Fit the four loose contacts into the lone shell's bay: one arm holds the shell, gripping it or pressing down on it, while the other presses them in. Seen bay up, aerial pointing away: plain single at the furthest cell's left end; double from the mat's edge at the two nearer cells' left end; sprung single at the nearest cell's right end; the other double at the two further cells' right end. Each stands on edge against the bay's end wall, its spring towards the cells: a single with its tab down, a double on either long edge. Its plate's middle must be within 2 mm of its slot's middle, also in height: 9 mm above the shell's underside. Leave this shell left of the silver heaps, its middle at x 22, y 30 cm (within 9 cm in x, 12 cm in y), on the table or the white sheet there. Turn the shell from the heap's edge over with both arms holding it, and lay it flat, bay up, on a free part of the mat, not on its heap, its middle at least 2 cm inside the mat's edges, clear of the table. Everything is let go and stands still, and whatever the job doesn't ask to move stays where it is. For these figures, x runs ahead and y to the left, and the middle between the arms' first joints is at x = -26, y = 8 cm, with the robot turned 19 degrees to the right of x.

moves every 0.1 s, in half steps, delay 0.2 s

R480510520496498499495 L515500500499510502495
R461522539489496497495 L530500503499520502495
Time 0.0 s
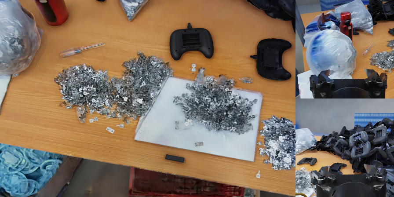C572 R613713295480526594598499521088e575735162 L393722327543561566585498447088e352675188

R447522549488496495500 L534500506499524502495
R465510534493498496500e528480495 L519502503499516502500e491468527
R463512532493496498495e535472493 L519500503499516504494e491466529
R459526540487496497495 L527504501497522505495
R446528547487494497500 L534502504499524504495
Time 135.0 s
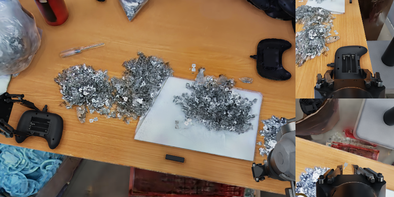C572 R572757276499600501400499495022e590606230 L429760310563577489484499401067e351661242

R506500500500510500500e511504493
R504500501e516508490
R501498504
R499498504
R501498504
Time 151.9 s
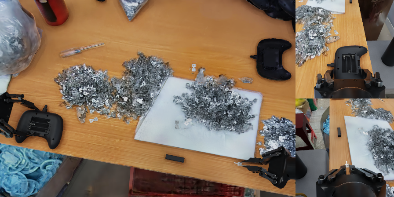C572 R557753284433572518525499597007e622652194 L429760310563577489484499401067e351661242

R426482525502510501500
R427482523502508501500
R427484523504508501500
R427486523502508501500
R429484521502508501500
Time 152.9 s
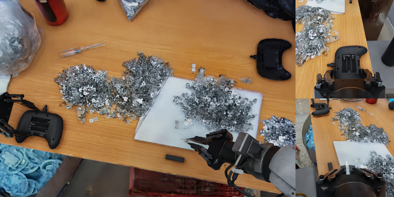C572 R524748297439572533543495590007e619646213 L429760310563577489484499401067e351661242

R428486519502508501500
R428486519502508499500
R430484524502510499500e477510564
R429484521502508501500e478516559
R457490511528470482500
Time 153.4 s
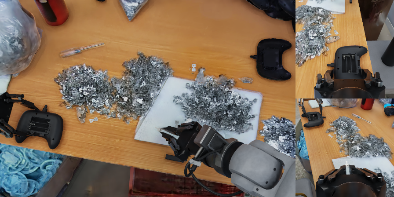C572 R507746304443572540552493585007e614642229 L429760310563577489484499401067e351661242

R484494500554432461500
R498494501560424453500
R499492502562424453500e486472508
R499492502563424455500e489478505
R496494501559424456500
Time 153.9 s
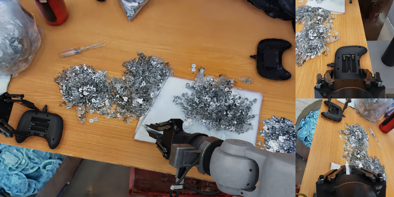C572 R500745305445571543503450587007e608638238 L429760310563577489484499401067e351661242

R498496501560424453508
R501494504562424453500e474462513
R498494501560424453500e476468510
R496494501561424455500
R498494501561422455500
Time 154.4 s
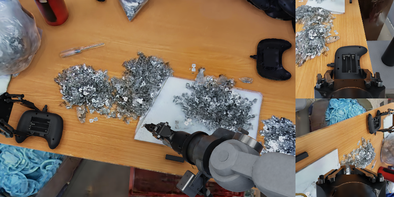C572 R500745305444571544430432522007e601629242 L429760310563577489484499401067e351661242

R501496502560424453500
R501494504560424453500e455456516
R499494502560424453500e456462514
R471496508537454474500
R440498507513478493500
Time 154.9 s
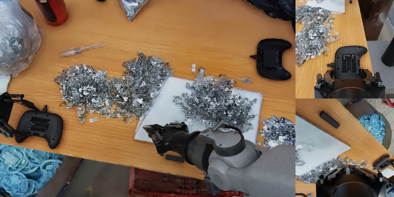C572 R500745304443570543427480435007e590619247 L429760310563577489484499401067e351661242

R425498507506484498500
R454496506504492499500
R452496506502492499500
R436500506504486499500
R423498507506484498500e468518537
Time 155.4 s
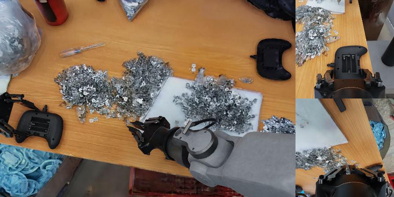C572 R488745306441570540440495420007e580617255 L429760310563577489484499401067e351661242

R454498506502490499500e489516520
R452496506502490499500
R436498508504488499500
R421496506506484498500e473526532
R454498506504490499500e499528519
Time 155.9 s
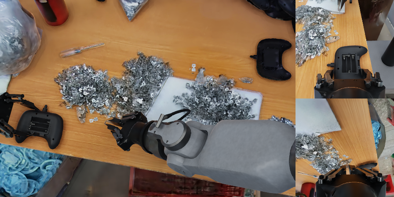C572 R474746307437570535450498414007e573620262 L429760310563577489484499401067e351661242

R452496506502492501500
R438498508504488499500
R423496506504484499500e475534529
R454496506502490499500e505538519
R452496506502492501500
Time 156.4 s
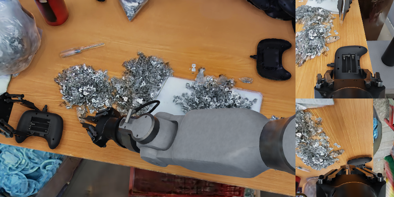C572 R458746308435570530460502408007e566626269 L429760310563577489484499401067e351661242

R436498506504488499500
R420496504504484499500e470542528
R452494506504490499500e503548518
R452494506502492501500
R444496506502490499500
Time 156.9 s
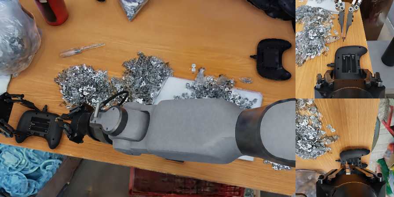C572 R444747309433570525471506405007e561634275 L429760310563577489484499401067e351661242

R441496505502488499500e480540520
R454496508504492499500e498550517
R468496504501496502500
R478502502
R484512502500498500500e504540507
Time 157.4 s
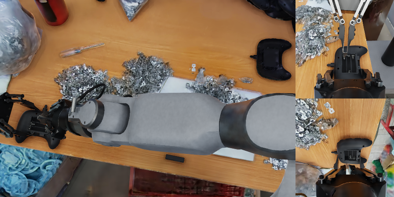C572 R433747310432570521479508403007e558644279 L429760310563577489484499401067e351661242

R485512500e508550508
R486508502500498500500
R488506503
R490506501e507536504
R489508499e513546503
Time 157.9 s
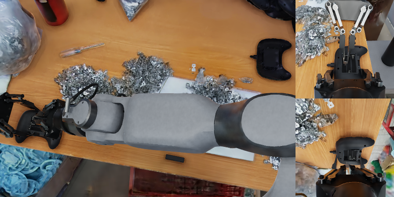C572 R429750311432570520481509402007e557652281 L429760310563577489484499401067e351661242

R490504501499500502500
R492498502
R496496501
R498496499
R498496499
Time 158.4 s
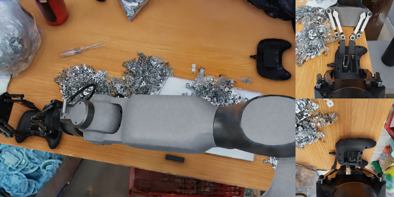C572 R428752311432570520481509402007e558657282 L429760310563577489484499401067e351661242

R498496499
R498496499
R498496499
R498496499
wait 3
R499506502
R497512505
R496516507e506536500
R497514505e510544499
R497512503
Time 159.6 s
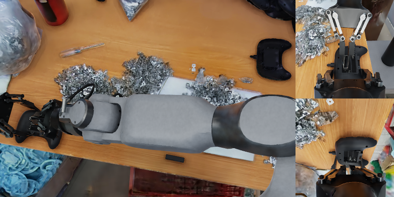C572 R427753311431570520482510402007e558658282 L429760310563577489484499401067e351661242

R497514503
R498512501
R499508498e508524498
Re510522497
hold
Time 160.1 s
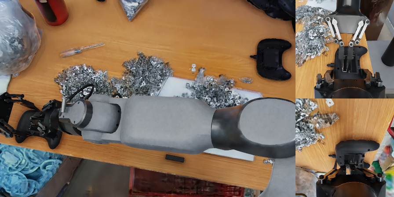C572 R426756312431570520482509402007e558664282 L429760310563577489484499401067e351661242

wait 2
R501502502
R502504501
R502508501e509526496
R501512502e509534496
R500514500
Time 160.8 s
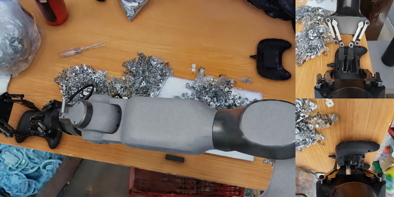C572 R426756312431570520482510402007e559667282 L429760310563577489484499401067e351661242

R500512500
R502510499
R502510499e503516497
R502510499e503516497
R500508500
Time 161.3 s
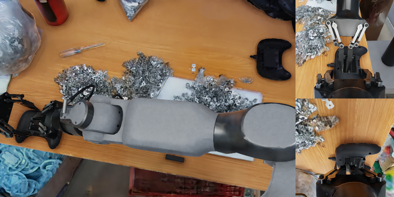C572 R426758312431570520482509402007e560672281 L429760310563577489484499401067e351661242

R500506500
R502506499
R502506499
R500506500
R500506500
R502506499
R502506499
R500506500
R500506500
R502508499
R502510499
R500510500
R502508499e503516497
R502508499e503516497
R502508499
R502508499
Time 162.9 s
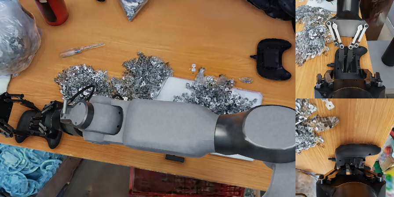C572 R426758312431569520482509402007e561674281 L429760310563577489485499401067e351661242

R502508499
R502508499
R502508499
R502508499
R502508499
R502508499
R502508499
R502508499
R502510499
R502512499
R502510499
R502510499e503514497
R502510499e503514497
R502510499
R502510499
R502510499
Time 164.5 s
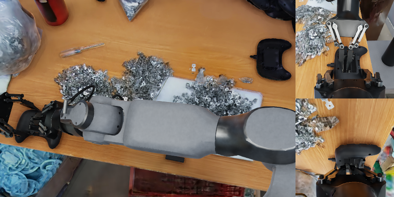C572 R426758312431569520482509402007e562676280 L429760310563577489485499401067e351661242

R502510499
R502510499
R502510499
R502510499
R502510499
R502510499
R502510499
R502512499
R502514499
R502512499
R504512499
R504512499
R504512499
R504512499
R504512499
R504512499
R504512499
R504512499
R504512499
R504512499
R504512499
R504512499
R504506499500502500505
R506502498
R504502499499500498514
R504504499499500498506
R504504501
R504504501
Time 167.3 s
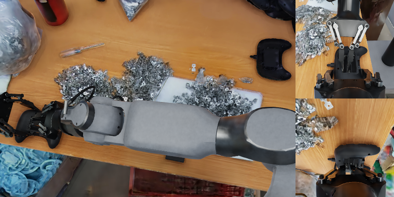C572 R426758312430569520481509402009e562676280 L429760310563577490485499401067e351661242

R504504501
R504504501
R504504501
R504504501
R504504501
R502504499
R502504499
R502504499
R502502499
R502502499
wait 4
R508502498
R514502496
R515504496
R515504496
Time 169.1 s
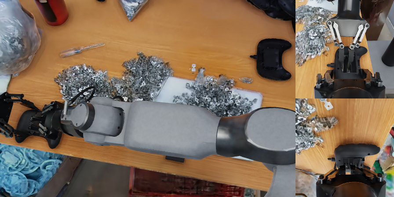C572 R427758312430569520481510402009e562676280 L429760310563577489485499401067e351661242

R508500500
R501496504
R499494504
R500494506
R500494506
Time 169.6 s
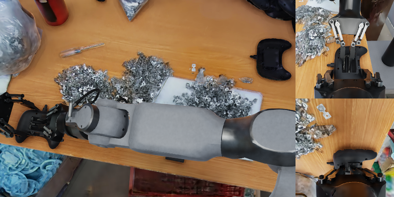C572 R429759311431570519481509402011e565676279 L429760310563577489485499401067e351661242

R499496504
R499496504
R499496504
R499496504
R499496502
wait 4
R504490499
R508480498
R508454498
R505434495
R526444495498504501510
R549468491494508500509
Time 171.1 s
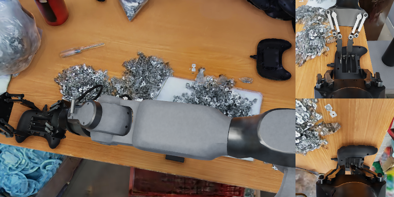C572 R432753313432570521480510403011e568673278 L429760310563577490485499401067e351661242

R564482494493510498506
R539482490496506499500
R538484488496506499509e529462484
R551482489494508500509e536454478
R565480497495510497506
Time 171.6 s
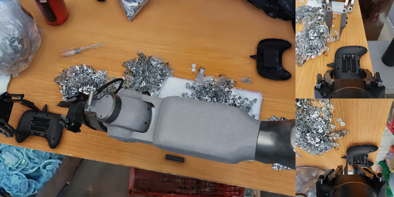C572 R444745315435571525471508404021e578667274 L429760310563577490485499401067e351661242

R541488491496506499500
R539488490496506499510
R551484491494508500510e532460473
R563478496496510499506e537452466
R542486493497506497500
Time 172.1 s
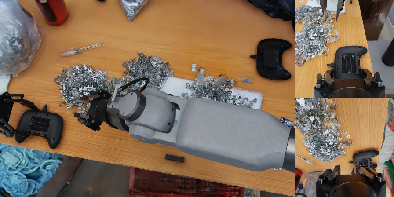C572 R459741316438573529462505408034e587660268 L429760310563577490485499401067e351661242

R541488489495506497509
R551484491494508500509
R564482498494512500506e533464460
R539490490494506500500e514460476
R540490494496506499510
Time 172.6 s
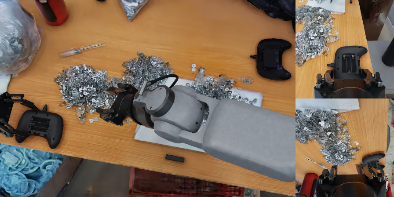C572 R475735319443575534453504412045e596652259 L429760310563577490485499401067e351661242

R553490497493510498510
R562488500493512498507
R538490496496506499500e512470474
R539496498494508500507e508468475
R552496503494512500506
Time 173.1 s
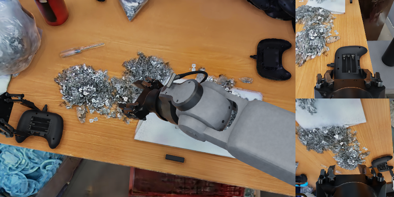C572 R489732321448577537444502417055e602646250 L429760310563577490485499401067e351661242

R564496508494516500500
R540498502494510500500
R539500508496512499500e502474483
R553502513494518500500e501470481
R565502520495520497500
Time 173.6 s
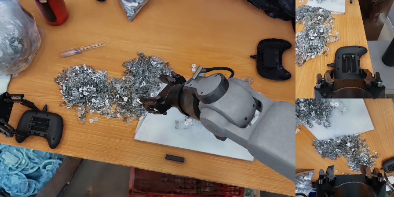C572 R503730324453579540435500424061e606642243 L429760310563577490485499401067e351661242

R542502512496514499500
R540506510494514500508
R552508516494518500508e497480490
R562508523494520500505e497476490
R541506516495514497500
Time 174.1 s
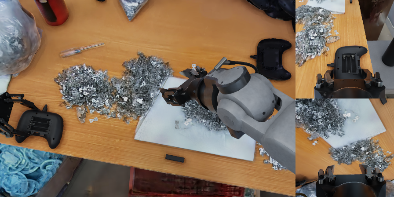C572 R517730330462581544423498436065e607638239 L429760310563577490485499401067e351661242

R539506517496514499500
R548508518496516499500
R562510523493520498500e495484497
R539508515494514500500e488474501
R542504518498514499508
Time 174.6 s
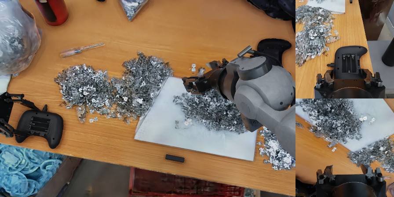C572 R532732336471583547413498450068e607636237 L429760310563577490485499401067e351661242

R553508519496518499508
R560510524494522500505
R539508517496514501500e487482507
R539510515496514499500e484478508
R551508520494518500500
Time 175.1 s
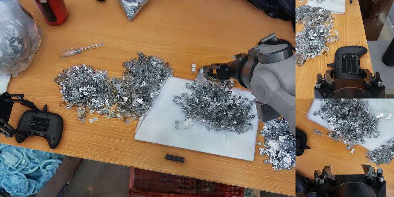C572 R546732343480585549406498465076e606633237 L429760310563577490485499401067e351661242

R561506528494520500500
R541508516496514499500
R539512515496514499507
R548514518494518500507e478484520
R560514526494520500505e475482523
